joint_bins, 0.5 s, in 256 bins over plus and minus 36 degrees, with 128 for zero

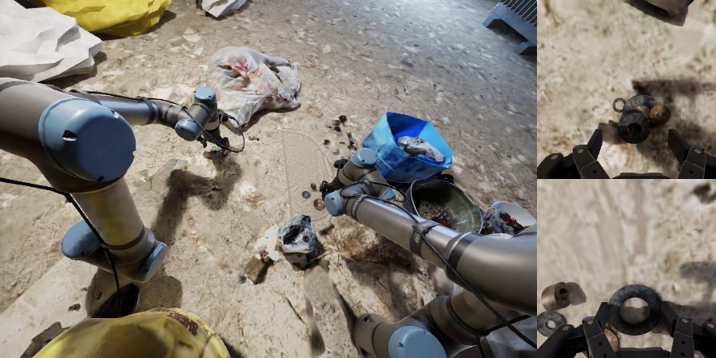R joints -51 -111 -115 -44 92 34, 484 -245 5, 0 0 -100, 8 -100 0, 71. L joints -91 -108 -114 -50 91 -1, 518 338 37, 0 0 -100, 0 -100 0, 87. Camera 1 0 850, 49 6 -87, 29 -95 10

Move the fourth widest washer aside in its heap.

128 128 128 128 128 128 181 128 122 126 135 127 128 199
